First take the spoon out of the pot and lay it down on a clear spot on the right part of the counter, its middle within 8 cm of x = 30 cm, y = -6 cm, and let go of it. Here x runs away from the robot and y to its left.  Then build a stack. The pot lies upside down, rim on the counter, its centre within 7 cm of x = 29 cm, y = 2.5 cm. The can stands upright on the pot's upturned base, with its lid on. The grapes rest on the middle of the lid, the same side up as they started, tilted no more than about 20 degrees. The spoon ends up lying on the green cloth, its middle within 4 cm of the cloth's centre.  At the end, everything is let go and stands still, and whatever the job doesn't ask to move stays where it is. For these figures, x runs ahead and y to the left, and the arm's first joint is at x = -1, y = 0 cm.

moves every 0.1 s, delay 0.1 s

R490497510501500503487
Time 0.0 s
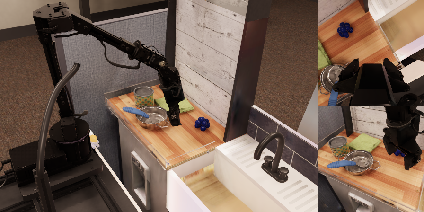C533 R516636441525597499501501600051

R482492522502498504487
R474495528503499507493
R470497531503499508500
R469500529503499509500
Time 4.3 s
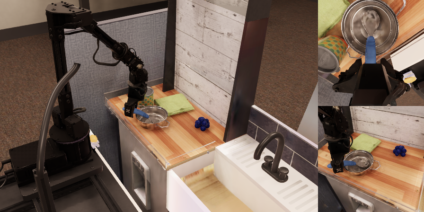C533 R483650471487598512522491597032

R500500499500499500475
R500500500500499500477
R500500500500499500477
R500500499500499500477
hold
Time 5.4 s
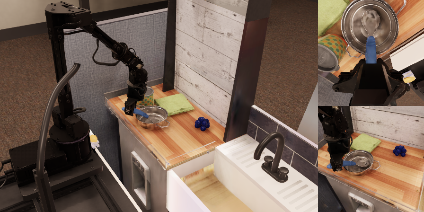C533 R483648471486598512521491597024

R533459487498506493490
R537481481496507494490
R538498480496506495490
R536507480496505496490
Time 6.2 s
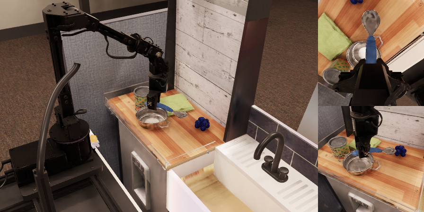C533 R502640461498600505528496596024

R525509487498503496490
R523511488498503496490
R529514487498502494490
R530517485497503495490
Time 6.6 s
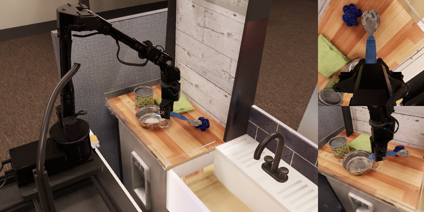C533 R512645456504600502530497595024

R523513487497503497490
R518512490498503496490
R516511493499503496490
R514511494499503496490
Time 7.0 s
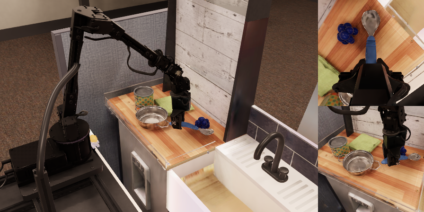C533 R519651452508600498531499595024

R512509494499503497490
R510506495499503497490
R510504496500502497490
R507505497
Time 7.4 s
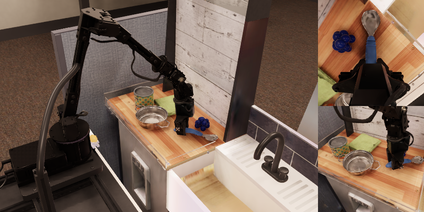C533 R522654451511599496532500595024

R505506498
R503506499
R503505498
R503503498500501498516
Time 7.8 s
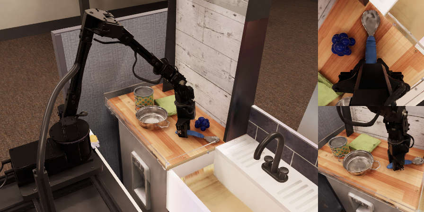C533 R523656451512599497532499595024

R503501498500501498516
R502501498500502499513
R501500498
R502500498
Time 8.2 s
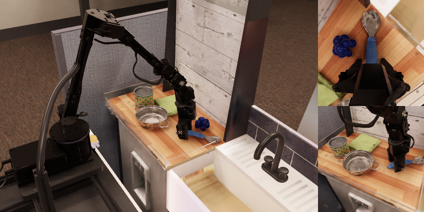C533 R524657451514599497532498595038

R502500498
R501500498
hold
hold
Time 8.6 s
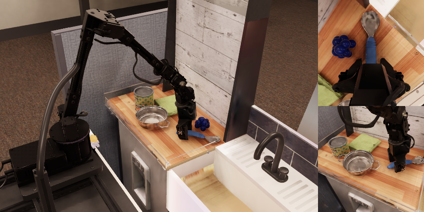C533 R524657451514599497532498595038

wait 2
R501491503500499498500
R503481506500498496500
R502483504504502503513
R500488500507506511513
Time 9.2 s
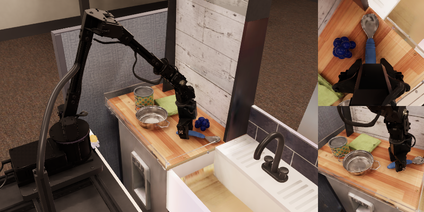C533 R524655451514599497534498594040

R498490502509507514508
R499489502510508514500
R497490504510507515500
R496491505510507515500
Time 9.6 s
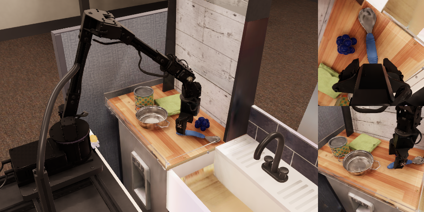C533 R523651452497600509544493589050

R495491505511507515500
R495490505511506515500
R495490505510507515500
R496491505510508515500
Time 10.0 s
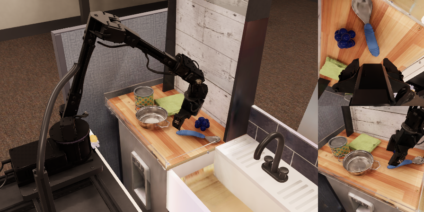C533 R520648454478595525555491583050

R495491506511508516500
R495490506511507516500
R496490506511507515500
R495491506511508515500
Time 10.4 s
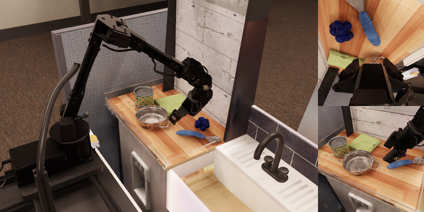C533 R518645457463583541565492576050

R495491506511508516500
R494490507511507516500
R495492507509506514500
R495494506507505511500
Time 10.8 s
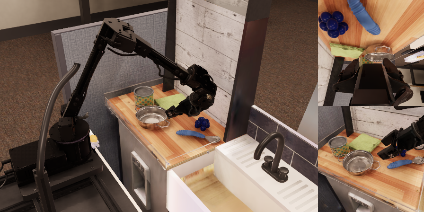C533 R515642460452568556574496567050

R495496505507504510500
R496496504506503508500
R497497502503501505500
R499498501
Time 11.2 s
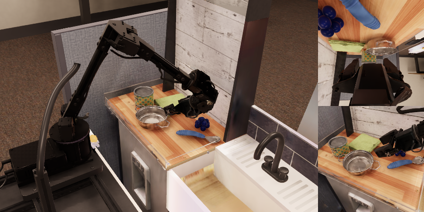C533 R514641461449558563578499563050

R499497501
R499497501
R499497501
R499498501
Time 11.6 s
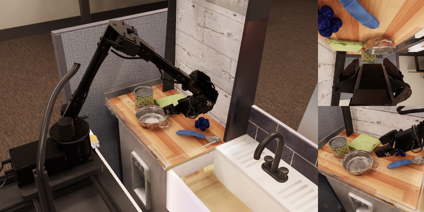C533 R513641461448557563578500563050

hold
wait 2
R492506494
R484511489500500499500
R485517489
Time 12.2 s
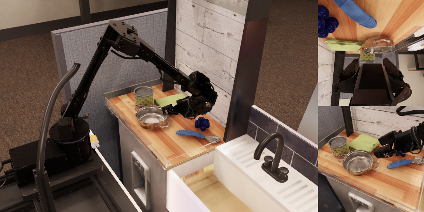C533 R511641461447555564578502563050

R491520492
R494518494
R494516495
R495513496
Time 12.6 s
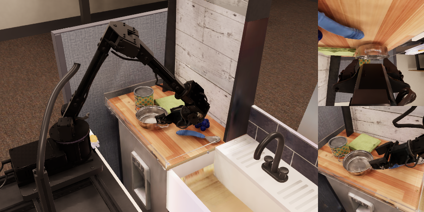C533 R507647458448555565579501562050

R499512498
R501511499
R502511500500499497500
R503510500500499496500
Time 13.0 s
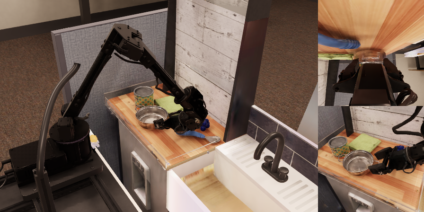C533 R506650458448555565579502562050

R503510500500500496500
R503509501500500497500
R502506500500499497460
R502504500500499497460
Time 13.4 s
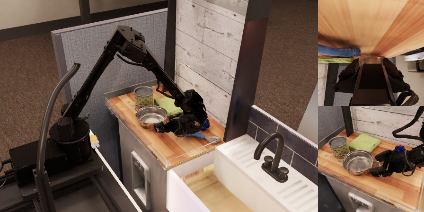C533 R507653458448556565578501562044

R502503500500500497463
R502503500500500498464
R502502500500499498464
R502502500500499497464
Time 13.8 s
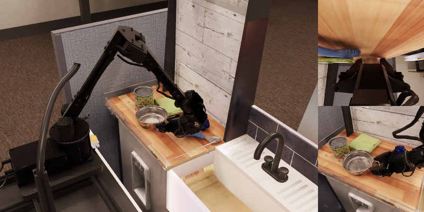C533 R507653458448556565578500562037

R502502500
R502502500
R502502500
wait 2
R502493498499499498490
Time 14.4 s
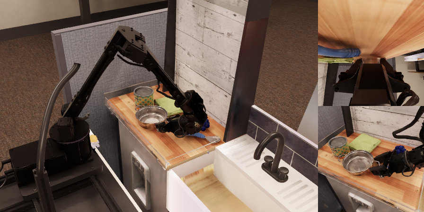C533 R507653458448555565578500563037

R504485496498499497490
R501468496501504500490
R497453498505509504490
R487446503508512507490
R478446507509512509490
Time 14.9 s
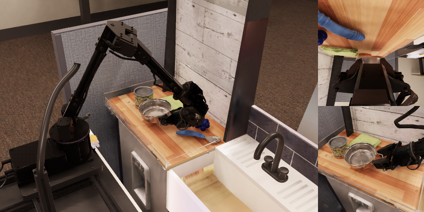C533 R508644457455556569582495557037

R473453513509511509490
R474459516509510509490
R481474510515495489490
R488486504521481467490
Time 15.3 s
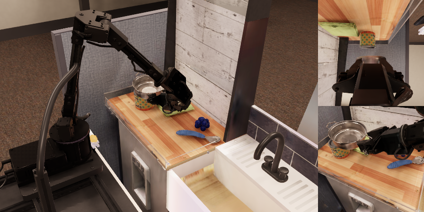C533 R502630461464545582589492544037

R492492502522476460490
R493493501522476461490
R494493501522476461490
R494493502522477461490
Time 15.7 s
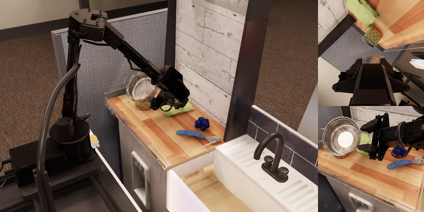C533 R501628462465544582548433557037

R494493502522476461490
R494493502522476461490
R493493502522476461490
R493493502522476461490
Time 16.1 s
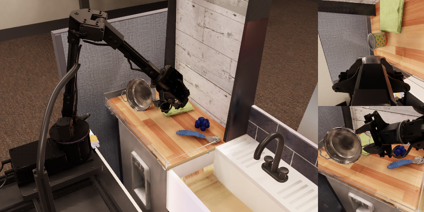C533 R501628462465544582477411538037

R494493502522476461490
R494493502522476461490
R493493502522476461490
R493492502522476461490
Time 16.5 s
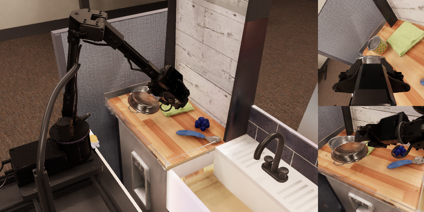C533 R501627462465544582420440498037

R493492502522476461490
R493492502522476461490
R497505496513487480490
R500517491503498500490
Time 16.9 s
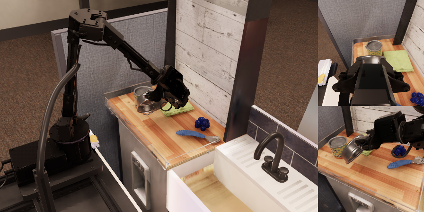C533 R501627462465545582408500461037

R504522482501500505490
R508522475502500504490
R505517480500500504490
R503521482499500504490
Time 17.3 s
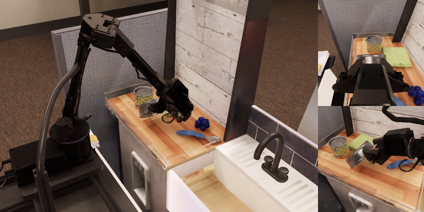C533 R503634457465541584408503460037

R503525483500499503490
R502524485499499504490
R501523488499499504490
R500520491
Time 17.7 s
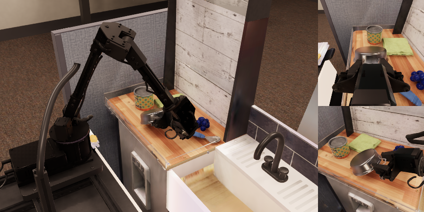C533 R505642451464541584408502460037

R499518492
R498515494
R498511495
R498506497
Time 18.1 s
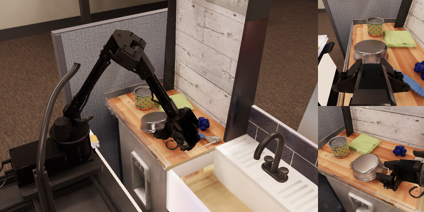C533 R506649449464541584408501460037

R498505498499499501490
R498506497
R498507497
R498507497
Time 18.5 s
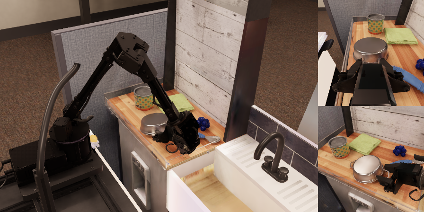C533 R506651448464541584409502460036

R498508497500499501490
R498505498
R498502499499499501514
R498500499499499501512
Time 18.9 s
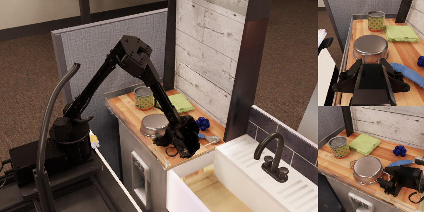C533 R506653448464541584409502460037

R498499499500499502510
R497498499
R497498500
R497498500
R498499500
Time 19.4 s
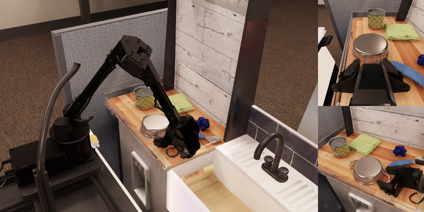C533 R506654447464543583409502459047

hold
hold
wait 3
R502489496501500499500
R504480493501499498500
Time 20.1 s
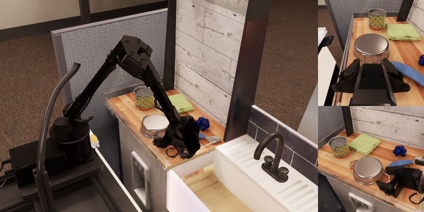C533 R506654447463542583409502458047

R502475500495500496483
R499472510488502495483
R497474520485504494490
R496480527485504493500
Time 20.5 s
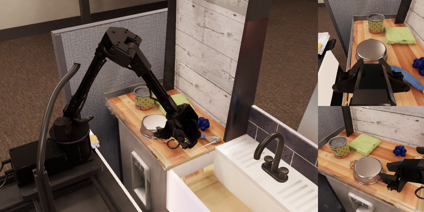C533 R506646447466549580408499461031

R495484530485503493500
R493486530484502493500
R492486531485502493500
R492487532485502493500
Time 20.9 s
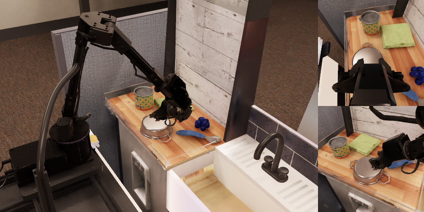C533 R505641457473568568405495468031

R494487532486502492500
R495487534486502492500
R493489534486503492500
R491490534487502493500
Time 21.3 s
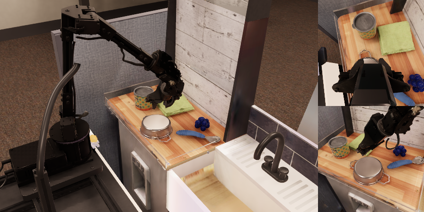C533 R503639467481583552403493476031

R492491535487502493500
R493494535486503494500
R491494535486502494500
R489494535486501495500
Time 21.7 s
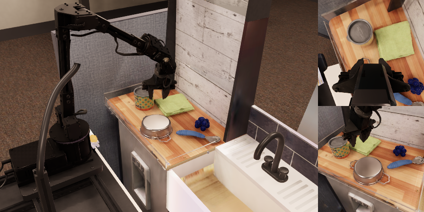C533 R502638477489594532401493485031

R489495534487502495500
R490497530489501496500
R489499523492500498500
R491500519492501499500
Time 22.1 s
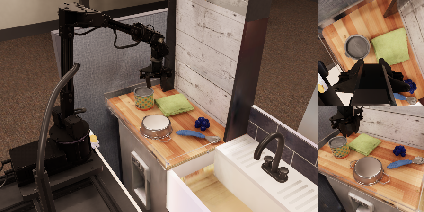C533 R501636487497599516400498492031

R492502515491502499500
R493502514492502499500
R492503511493501499500
R494501509496501499500
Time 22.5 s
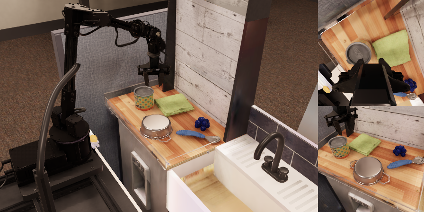C533 R500637492499600504400499496031

R495503505
R496504502499500500500
R497506501499501500500
R497505501
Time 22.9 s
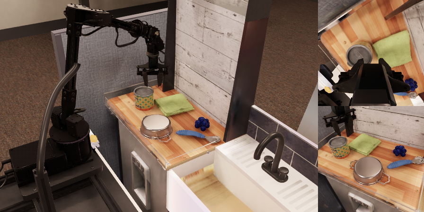C533 R499638492499600500400499498031

R497502502
R497501502
R497500502
R497500502
R497501502
R497501502
R497500502
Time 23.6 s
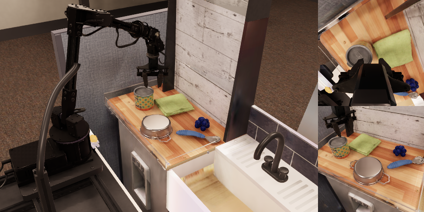C533 R499639492499600499400499498031

R498499502
hold
hold
hold
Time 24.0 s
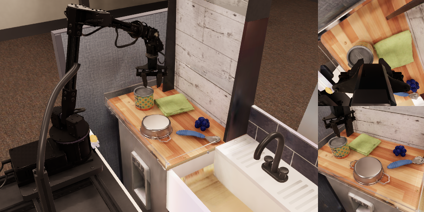C533 R498639493499600499400499498031

R500505499
R501510499499501500500
R501511498
R501511498
R500508498
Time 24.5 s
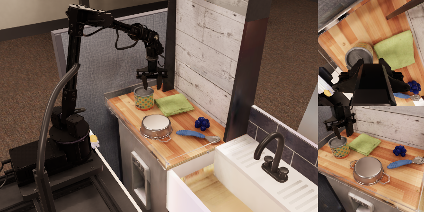C533 R498642493499600500400499499031

R500507499
R500508500
R500509501500500500500
R500508500
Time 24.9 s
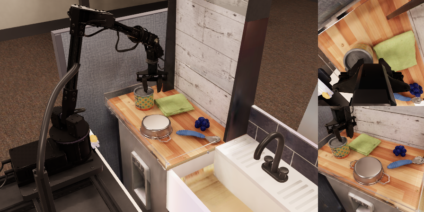C533 R499644493499600500400499499031

R500505499499499500470
R499503500499499500469
R500501500500500500483
R500501500500500501492
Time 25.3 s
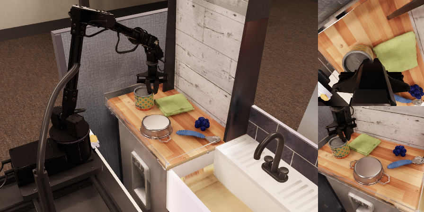C533 R499646493500600500400500498009

R500501499500500501492
R500502499499500500492
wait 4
R502491501501501499492
R504482503503502498492
R508470488502502498492
R510461470500502500492
R513464463
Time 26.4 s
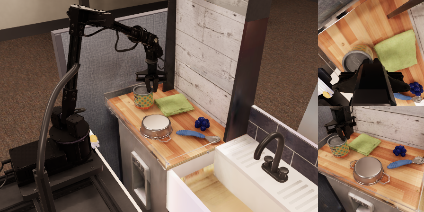C533 R499641491500600499400500499009

R515475460501503499492
R513483459500503500492
R509487472
R510490471
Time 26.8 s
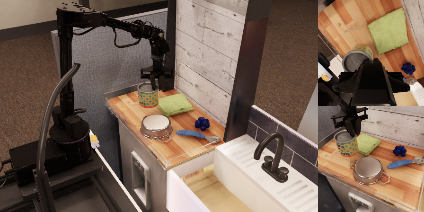C533 R503634478500600500400500501009

R510493466
R511493464
R510492472
R508499478500501500492
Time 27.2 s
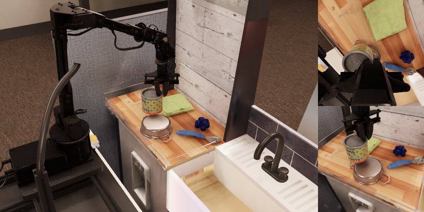C533 R506633467499600500400499501009

R506504482
R504506484500500500492
R504505488
R504503490
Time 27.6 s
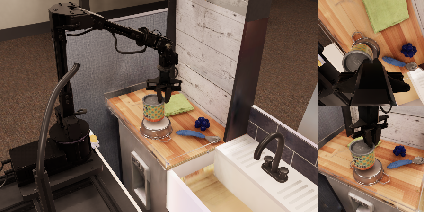C533 R507635461498600499400498500009

R504502491501499500492
R504500493
R504501497
R503504499501500498492
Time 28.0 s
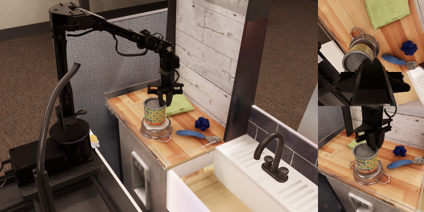C533 R507636459498600499400498499009

R502506500502499498492
R501504500
hold
R502499499
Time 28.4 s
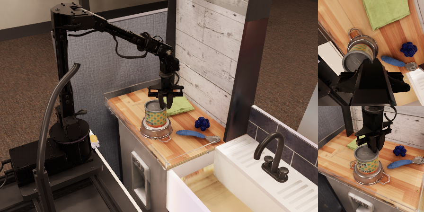C533 R508638459499600500400499499009

R501499499
hold
R501499499
hold
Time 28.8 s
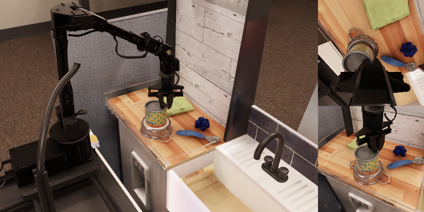C533 R508638459500600500400500498009

hold
R501499499500500500518
R501499499500500500518
R500500500500500500514
